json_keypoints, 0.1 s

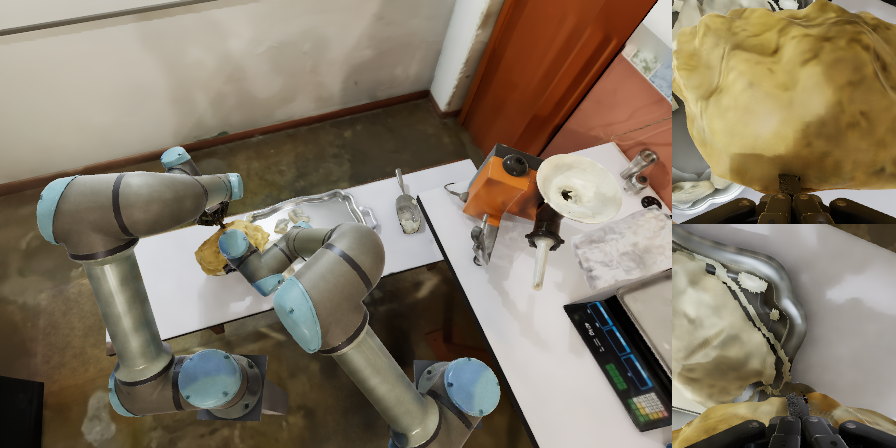R 384 327 106, 20 15 -97, -62 79 0, 0. L 521 422 118, -21 -23 -95, -72 70 -1, 0. Camera -87 11 1283, 47 1 -88, 3 -100 0
{"right": {"points": [360.1, 308.9, 222.1, 389.9, 319.4, 105.9, 377.6, 335.2, 105.9]}, "left": {"points": [546.9, 449.6, 231.7, 514.2, 428.9, 117.6, 528.6, 414.9, 117.8]}}

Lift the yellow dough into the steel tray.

{"right": {"points": [370.3, 294.7, 229.4, 402.4, 308.2, 114.1, 389.6, 323.5, 114.1]}, "left": {"points": [544.8, 437.1, 228.9, 511.6, 414.7, 115.3, 526.5, 401.3, 115.4]}}
